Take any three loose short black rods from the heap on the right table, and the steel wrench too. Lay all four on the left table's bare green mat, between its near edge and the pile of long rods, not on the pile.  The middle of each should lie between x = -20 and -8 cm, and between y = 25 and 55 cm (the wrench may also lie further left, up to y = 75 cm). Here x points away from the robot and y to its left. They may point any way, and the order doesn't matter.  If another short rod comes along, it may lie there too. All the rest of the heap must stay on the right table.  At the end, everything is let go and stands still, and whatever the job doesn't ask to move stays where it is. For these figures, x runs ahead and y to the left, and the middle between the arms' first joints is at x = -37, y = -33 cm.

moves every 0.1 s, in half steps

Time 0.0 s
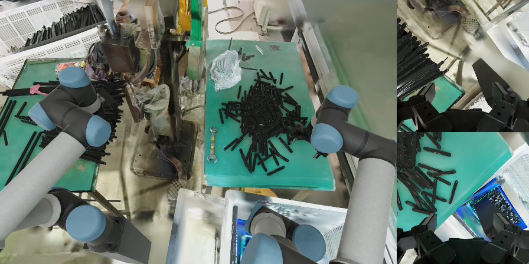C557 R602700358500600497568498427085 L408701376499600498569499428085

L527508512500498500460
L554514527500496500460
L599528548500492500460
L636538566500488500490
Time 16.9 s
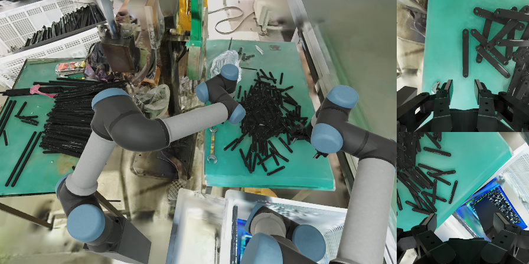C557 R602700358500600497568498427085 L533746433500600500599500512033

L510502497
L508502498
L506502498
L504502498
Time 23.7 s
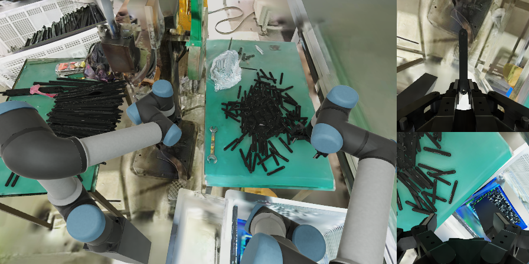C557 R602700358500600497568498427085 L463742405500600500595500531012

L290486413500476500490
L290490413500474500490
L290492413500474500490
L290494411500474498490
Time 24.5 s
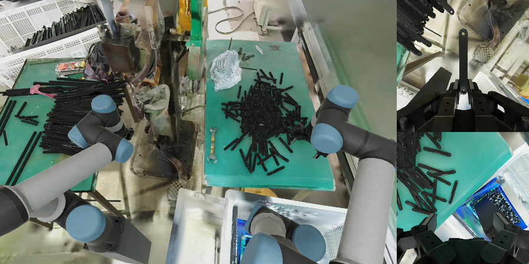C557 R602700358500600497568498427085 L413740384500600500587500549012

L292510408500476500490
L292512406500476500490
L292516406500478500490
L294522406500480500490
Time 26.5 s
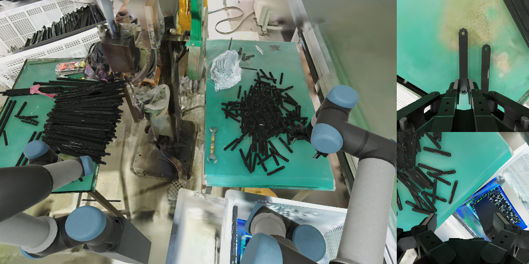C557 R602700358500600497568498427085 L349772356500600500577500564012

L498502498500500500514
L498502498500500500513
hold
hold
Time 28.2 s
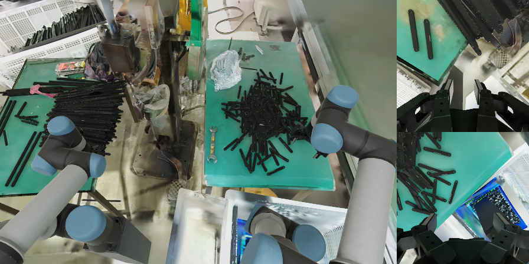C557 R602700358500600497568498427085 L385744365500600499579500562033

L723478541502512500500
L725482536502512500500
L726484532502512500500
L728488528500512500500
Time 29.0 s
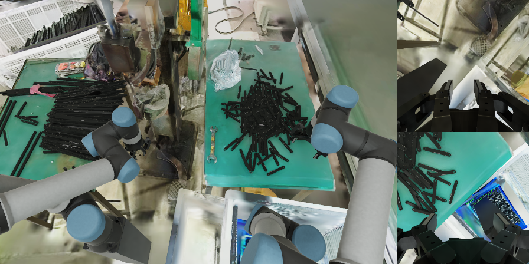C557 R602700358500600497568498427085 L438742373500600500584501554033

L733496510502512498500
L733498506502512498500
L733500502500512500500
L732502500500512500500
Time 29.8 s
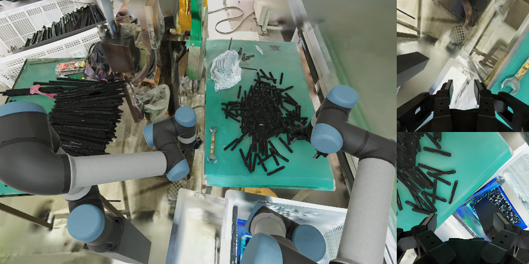C557 R602700358500600497568498427085 L492742374500600500589500545033

L732508486500514498500
L731508482500512500500
L731510480500512500500
L731510476500510500500
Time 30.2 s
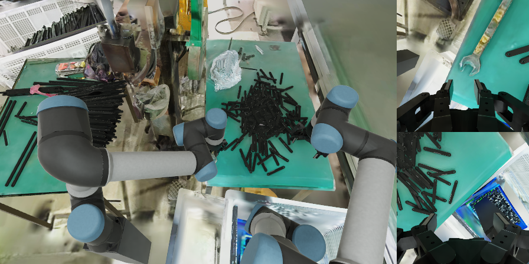C557 R602700358500600497568498427085 L519744373500600500592500540033

L727512474500510500500
L725512472500508500500
L697512474500506500500
L673510476
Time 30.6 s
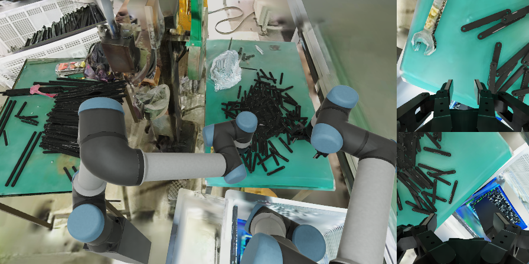C557 R602700358500600497568498427085 L545745371500600500593500537033

L631508478
L597504482
L561502486
L537500490
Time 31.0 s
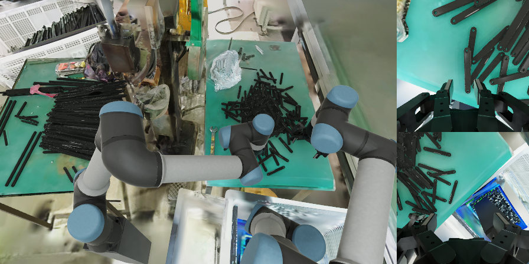C557 R602700358500600497568498427085 L558746369500600500593500536033

L522500493
L512498493
L508498494
L506498494
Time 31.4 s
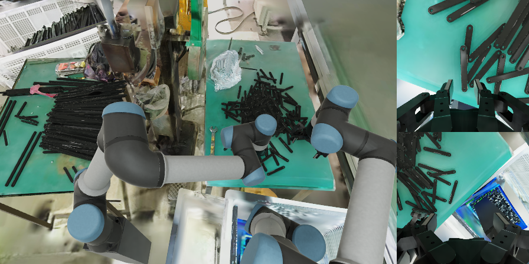C557 R602700358500600497568498427085 L559746369500600500593500536033

L506498494
L504500496
hold
hold
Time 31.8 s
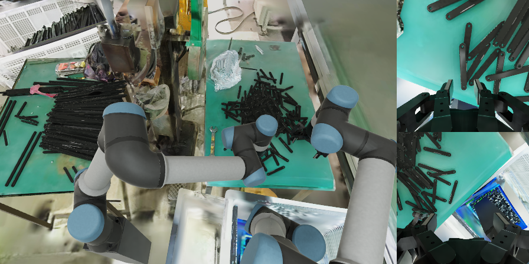C557 R602700358500600497568498427085 L560746368500600500593500536033

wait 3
L496516506
L495534512500498500500
L495552512
L493566512500494500500
L495564510
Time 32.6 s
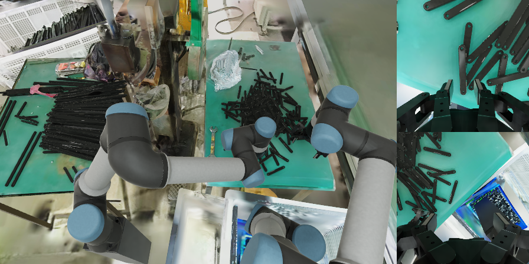C557 R602700358500600497568498427085 L560751369500600500593500537033

L494558508
L494546506
L494536504
L494524504
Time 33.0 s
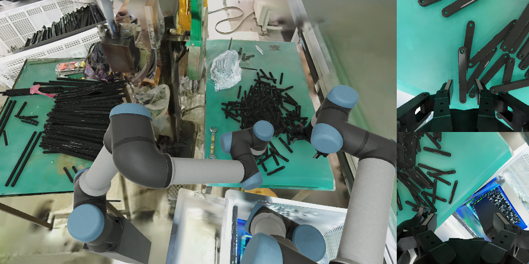C557 R602700358500600497568498427085 L560757369500600500592500538033

L496516504
L496510504
L496506504
L496504504
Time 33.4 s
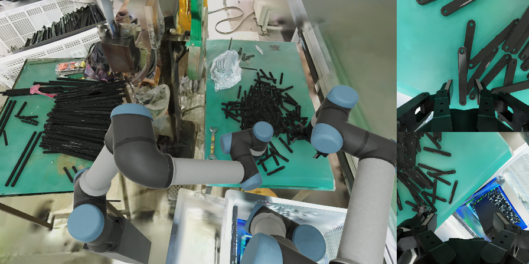C557 R602700358500600497568498427085 L560758369500600500592500538033

L496504504
L496504502500500500467
L496504502500500500467
L498502500500500500467
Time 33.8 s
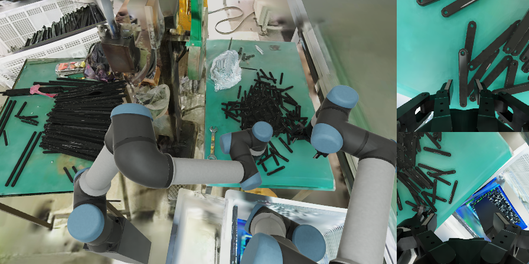C557 R602700358500600497568498427085 L560758370500600500592500539029

hold
L500492500500500500475
L500482500500500500488
L500462500500500500487
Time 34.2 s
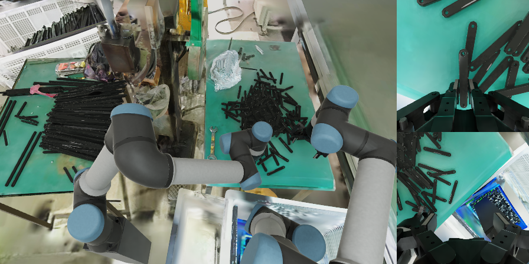C557 R602700358500600497568498427085 L559758370500600500592500539013

L500440500500500500487
L502428500
L504422500
L504430500
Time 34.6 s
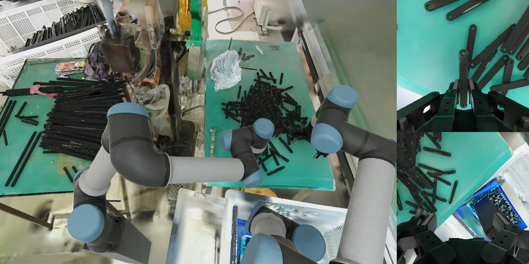C557 R602700358500600497568498427085 L559753370499600500592501539013

L504440500
L504454500
L504466500
L504474500
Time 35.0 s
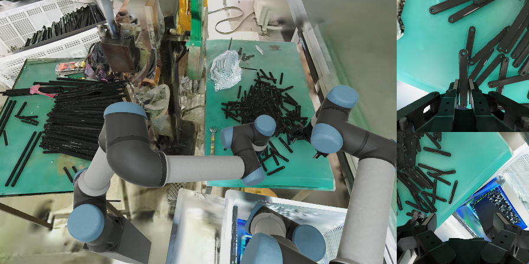C557 R602700358500600497568498427085 L559748370499600500592501539013

L504480500
L504484500
L504488500
L502494500
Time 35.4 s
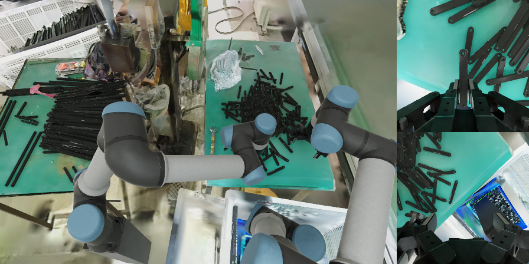C557 R602700358500600497568498427085 L559746370500600500592500539013

hold
hold
hold
L500504500
L500504500
L500504500
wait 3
L500504500
L470502502
L440500504
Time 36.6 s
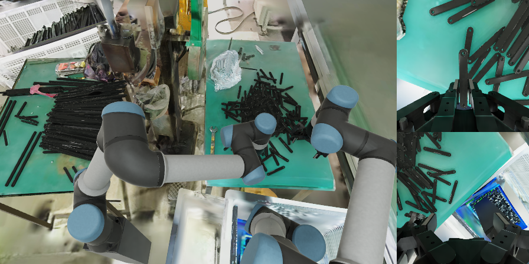C557 R602700358500600497568498427085 L559746370500600500592500539013

L388494507
L346486511
L314482513500498500490
L294480514
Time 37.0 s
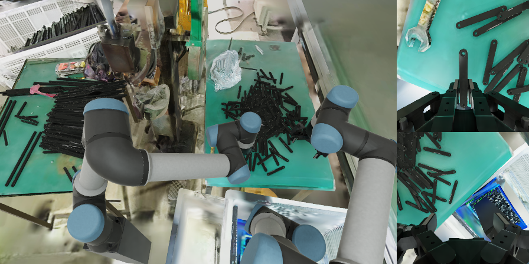C557 R602700358500600497568498427085 L546745371499600500592501539013

L282480513500494498490
L278480511500492498490
L274482512500492498490
L274482510500490498490
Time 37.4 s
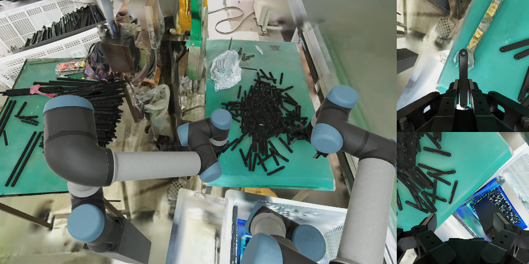C557 R602700358500600497568498427085 L520743372500600500591500541013

L274484508500490500490
L274484506500490500490
L274486504500488500490
L274488504500488500490
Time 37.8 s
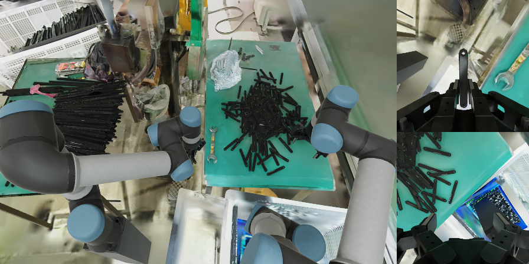C557 R602700358500600497568498427085 L493742374500600500590500544013

L272490502502488500490
L272490500502488500490
L271492498500490500490
L273494496500490500490
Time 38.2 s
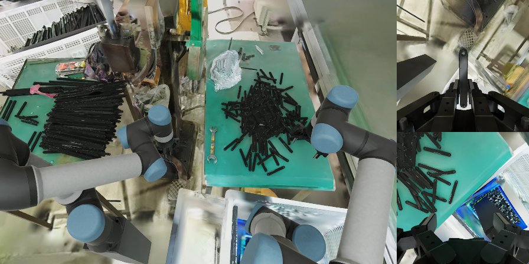C557 R602700358500600497568498427085 L463740374500600500587500549013

L273496492500490500490
L273496490500488500490
L273498486500488500490
L273500484500488500490
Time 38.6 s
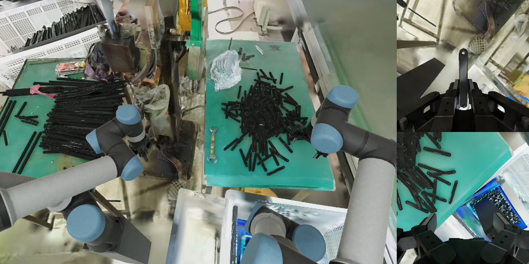C557 R602700358500600497568498427085 L436739374500600500585500553013

L274502480500488500490
L274504478500490500490
L274506472500490500490
L276508470500490500490
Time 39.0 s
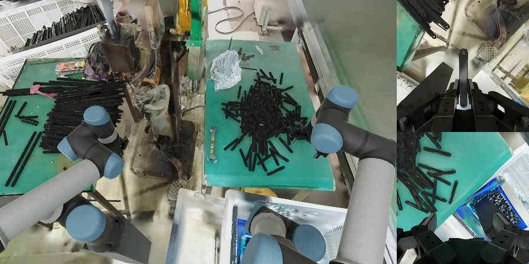C557 R602700358500600497568498427085 L409740372500600500582500557013

L276510466500488500490
L277512461500488500490
L277514459500490500490
L277514459500490500490
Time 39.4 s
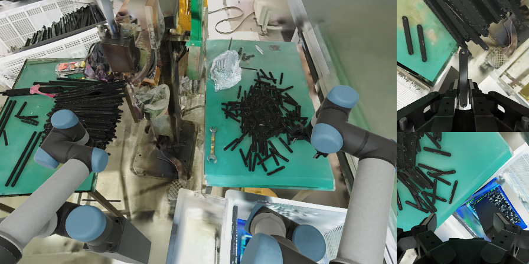C557 R602700358500600497568498427085 L382741368500600500579500561013

L277522459500492500490
L279528459500492500490
L285548461500494500490
L293568462
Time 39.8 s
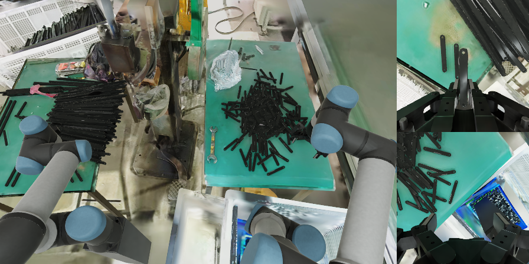C557 R602700358500600497568498427085 L356745364500600500578500563013

L324598469
L352622473
L397628480
L433626486
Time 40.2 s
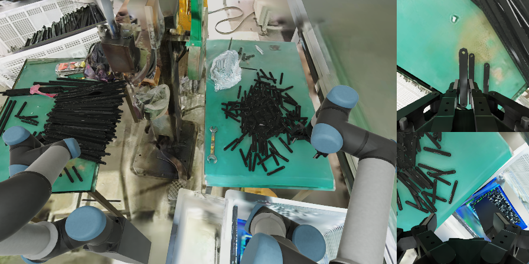C557 R602700358500600497568498427085 L339756361500600500577500564013

L463606490
L482586493
L492562494
L496544494
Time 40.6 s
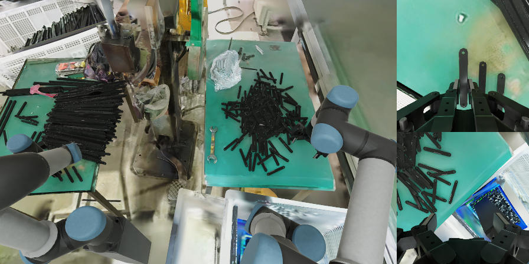C557 R602700358500600497568498427085 L334769361500600500577500564013

L498528496
L500518496
L500510496500498500514
L500506496500498500514
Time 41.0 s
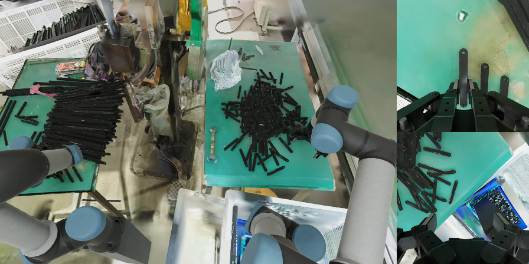C557 R602700358500600497568498427085 L334771360500600500577500564013

L500504496500500500514
L500504496500500500514
L500502496500500500513
hold
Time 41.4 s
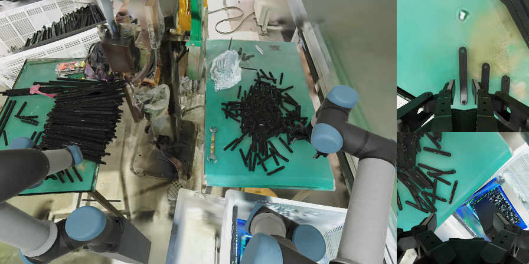C557 R602700358500600497568498427085 L334772360500600500577500564027

hold
hold
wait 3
L502468502
L502438502
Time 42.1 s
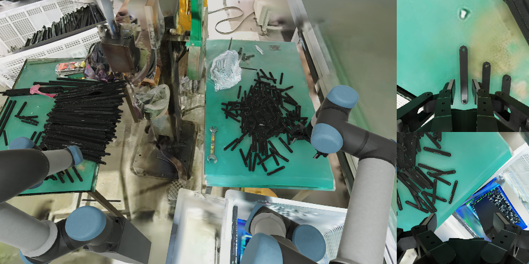C557 R602700358500600497568498427085 L334771360500600500577500564027

L520396507
L539364512
L581356521500502500512
L618360527500504500512
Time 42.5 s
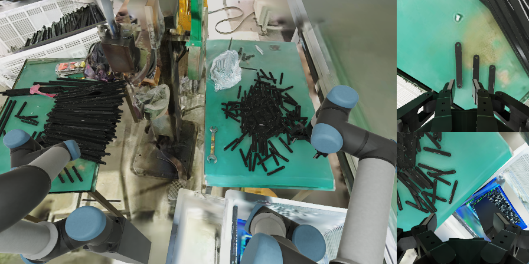C557 R602700358500600497568498427085 L339757361500600500577500564027

L656382535500508500512
L683406539500512500512
L703432542502518500507
L713452543502522500500
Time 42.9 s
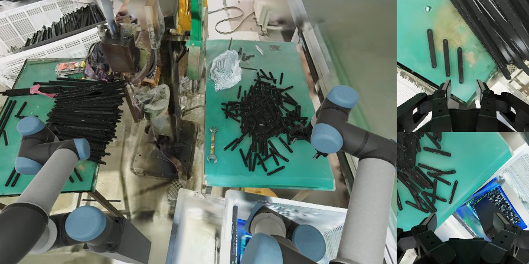C557 R602700358500600497568498427085 L359745365500600500580500560039

L719468541502526500500
L723478541500528500500
L725484540500530500500
L725488540500532500500
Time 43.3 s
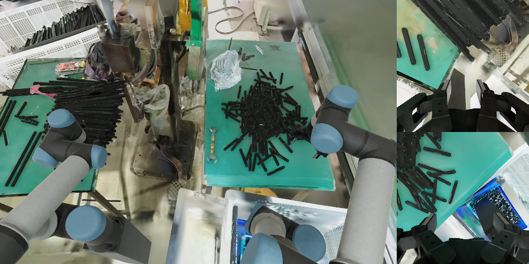C557 R602700358500600497568498427085 L385742371500600500586500551039

L725492540500532500500
L727492542500532500500
L727496542500532500500
L727496544500532500500
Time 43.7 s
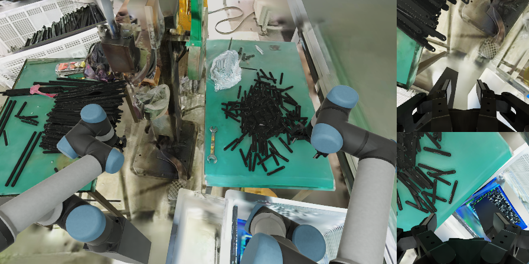C557 R602700358500600497568498427085 L411741376500600500592500539039

L729500544500532500500
L729500544500532500500
L729502544500534498500
L731504542500534498500
